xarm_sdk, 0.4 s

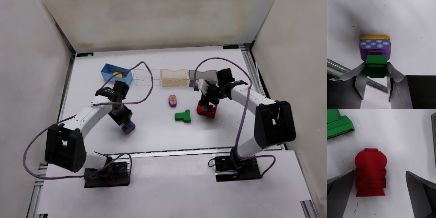R 311 -203 80, 31 52 -80, 93 -33 15, 85. L 220 212 96, 20 10 -97, 68 -73 6, 31. Camera -191 27 936, 48 -1 -88, -5 -100 -2
right.set_servo_cartesian([311.2, -202.6, 79.8, 169.5, -35.9, 76.5])
right.set_gripper_position(850)
left.set_servo_cartesian([220.2, 211.9, 96.3, 176.2, -12.3, 43.6])
left.set_gripper_position(311)

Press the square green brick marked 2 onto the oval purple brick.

right.set_servo_cartesian([311.7, -205.5, 78.8, 170.8, -36.0, 74.5])
left.set_servo_cartesian([219.0, 212.0, 95.3, 176.4, -12.1, 43.6])
left.set_gripper_position(158)
